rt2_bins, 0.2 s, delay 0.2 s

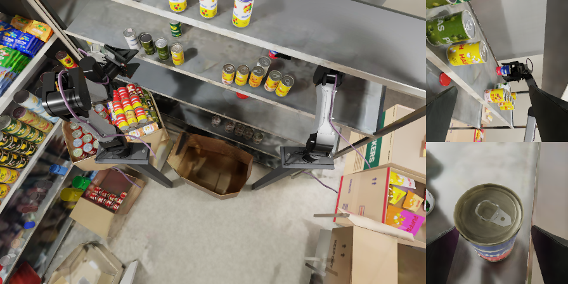R 552 -299 47, 13 97 -22, 99 -14 -2, 87. L 372 357 154, 88 -47 -7, -6 -25 97, 86. Camera -248 24 881, 33 -1 -95, 2 -100 2

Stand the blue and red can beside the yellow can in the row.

0 128 129 128 128 128 128 0 128 128 128 128 128 128 0
